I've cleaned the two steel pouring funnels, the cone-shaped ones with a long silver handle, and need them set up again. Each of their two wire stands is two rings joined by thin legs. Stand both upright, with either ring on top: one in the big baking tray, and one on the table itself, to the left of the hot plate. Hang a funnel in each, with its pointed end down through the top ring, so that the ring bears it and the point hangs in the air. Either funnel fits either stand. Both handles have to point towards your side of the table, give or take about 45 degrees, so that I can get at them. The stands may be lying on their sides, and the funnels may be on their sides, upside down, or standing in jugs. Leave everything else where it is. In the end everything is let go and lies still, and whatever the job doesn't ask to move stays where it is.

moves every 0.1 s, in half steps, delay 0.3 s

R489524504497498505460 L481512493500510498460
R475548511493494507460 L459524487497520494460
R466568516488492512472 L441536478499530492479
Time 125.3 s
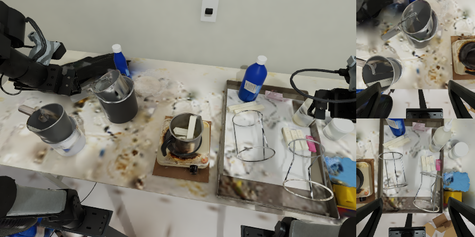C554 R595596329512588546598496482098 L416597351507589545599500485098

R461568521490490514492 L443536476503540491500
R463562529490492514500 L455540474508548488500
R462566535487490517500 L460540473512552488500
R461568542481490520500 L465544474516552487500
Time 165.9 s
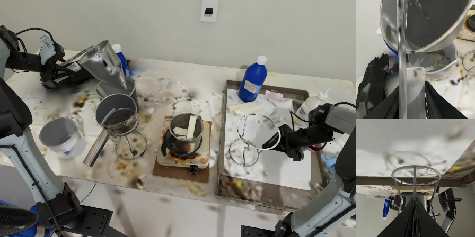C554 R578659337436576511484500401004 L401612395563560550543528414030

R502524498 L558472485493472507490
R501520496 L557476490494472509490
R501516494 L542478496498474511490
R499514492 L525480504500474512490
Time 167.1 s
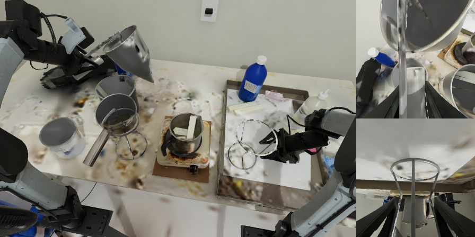C554 R578663338435575512485503401057 L436597380552566554557519420030

R549470491497502494500 L548474518519468515490
R563458487497504494500 L548472520523466514490
R572452481495504495500 L545468524527464513490
R573450475493506497500 L548464530530464511490
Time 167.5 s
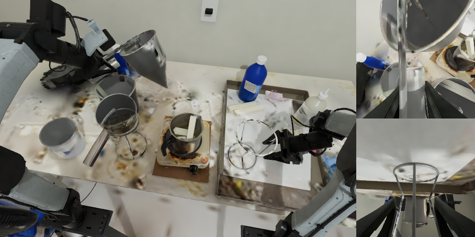C554 R582662337435575514484504401057 L449598375548571551559518421030

R568452469492506499500 L549462536534460508490
R563454464490506502500 L548460538536460508490
R562456460490508502500 L550460542540458505490
R560458459492510501500 L553462545541458503490
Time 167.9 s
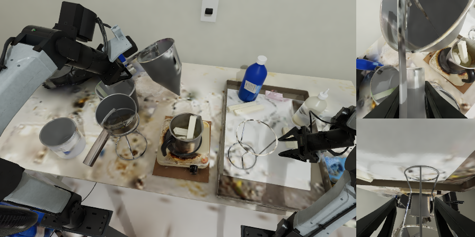C554 R596655336438576520477507403057 L462600370542575551560519422030

R556460459492512501500 L554466551543456500490
R539468467492508501500 L559470554542454498490
R524476475492504501500 L563474556542454496490
R513482479492502501500 L561474556542454494490
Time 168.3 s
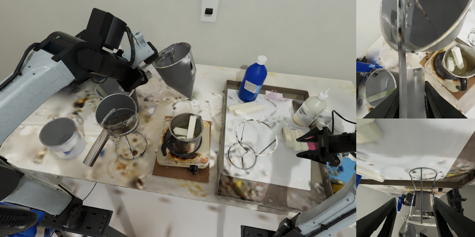C554 R607649332440576525468506405057 L475600365537574555562524426030

R505488485492500501500 L562470550545454492490
R504490489492498501500 L563464545547454489490
R503492491494498499500 L563458543550454487490
R501492492494498499500 L564456537550454485490
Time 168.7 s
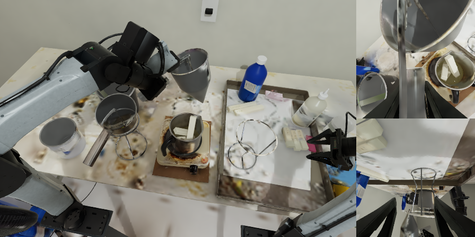C554 R611647329440575527465505406057 L488605363532575558565528429030

R501492492494498499500 L563454533550454483490
R501492492494498499500 L561450532551454481490
R501494494 L560444528551454477490
R499496496 L561436523552456474490
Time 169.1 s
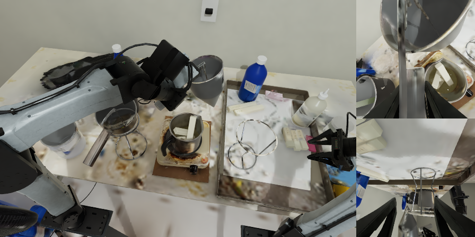C554 R611647329439575526465504406057 L500610358528572563567532433030

L559428522552456472490
L559424514551458468490
L558426508551458468490
L554428504549458469490
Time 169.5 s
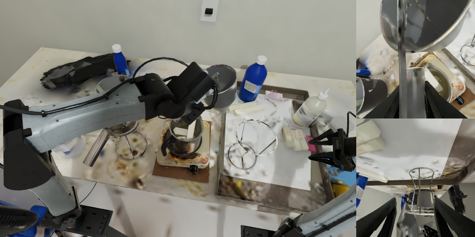C554 R611646328440576524466502406057 L512615352526570566569534437030

L553428499547460467490
L550426493543460466490
L543424490541462468490
L538422485539462469490
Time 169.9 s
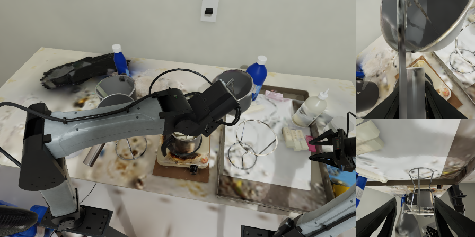C554 R611646328440576524466502406057 L523617344528566569572533439030

L533426478535464469490
L528432475531468472490
L524436465526470475490
L518438462522472478490
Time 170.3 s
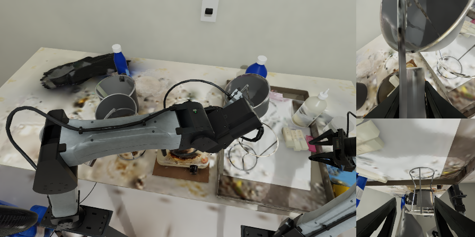C554 R611646328440576524466502406057 L532615335532563570576526441030

L512440467521474480490
L504444487523474482490
L497452496523474484490
L497458505522474486490
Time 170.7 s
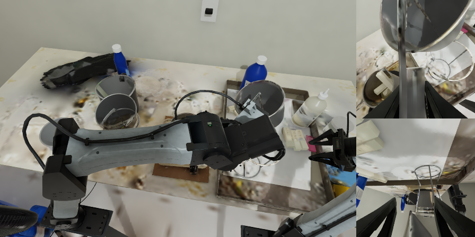C554 R611646328440576524466502406057 L538612322536565567578518440030

L499456506524474486490
L504452511525476483490
L505456515528478485490
L504460522528478485490
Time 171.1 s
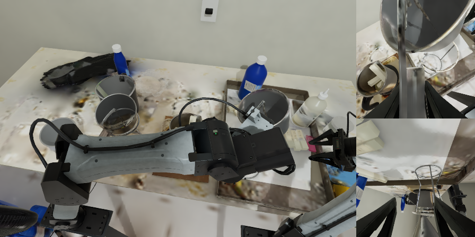C554 R611646328440576524466502406057 L538612316536569562578515439030

L505464526530478486490
L507464529530478486490
L510464533532478486490
L511464537534478486490
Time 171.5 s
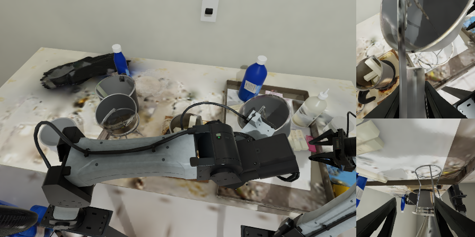C554 R611646328440576524466502406057 L538613312535572559578512439030

L511460539536478485490
L509456541538478485490
L509454541538480485490
L509452541538480485490
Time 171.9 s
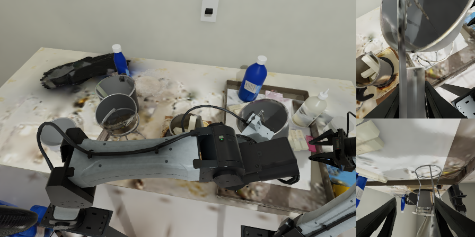C554 R611646328440576524466502406057 L538615311534574558578512439030

L509452541538480485490
L509452541538480485490
L508452543538480485490
L504450546538478485490
L499450549536478487490
